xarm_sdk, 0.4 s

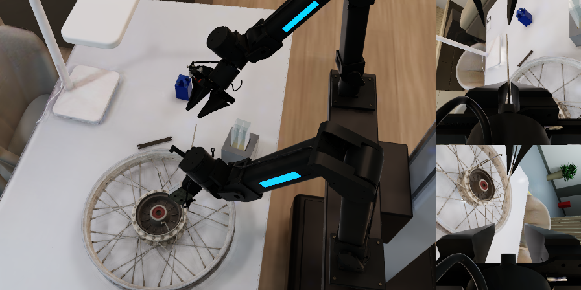R 401 -49 302, 52 69 -51, 56 17 81, 40. L 401 73 284, 54 -63 -56, -68 6 -73, 1. Camera 246 607 1218, 8 -52 -85, -99 -15 0
right.set_servo_cartesian([400.6, -49.2, 301.7, 122.1, -17.4, 132.4])
right.set_gripper_position(404)
left.set_servo_cartesian([401.4, 73.1, 283.8, -127.4, -23.4, -122.5])
left.set_gripper_position(9)

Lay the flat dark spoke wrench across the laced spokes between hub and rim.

right.set_servo_cartesian([434.0, -71.6, 237.1, 130.7, 3.3, 148.1])
right.set_gripper_position(407)
left.set_servo_cartesian([414.2, 95.4, 269.9, -141.4, -2.4, -116.9])
left.set_gripper_position(0)
